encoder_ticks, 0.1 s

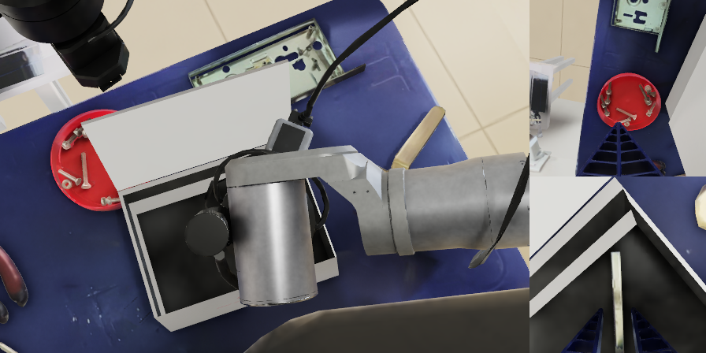R joints -65 -19 83 -86 -38 72 29, 345 12 23, 33 -1 -94, -45 -88 -15, 28. L joints -72 40 -49 -65 70 88 113, 483 163 178, 5 -9 -99, -86 -50 0, 0. Camera 131 30 905, 28 -3 -96, -12 -99 0
1309,1832,2989,1074,1611,2873,2374,28,1230,2498,1488,1314,2840,3050,3333,0

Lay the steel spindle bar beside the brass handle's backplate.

1312,1834,2991,1083,1611,2867,2371,24,1230,2498,1488,1314,2840,3050,3333,0
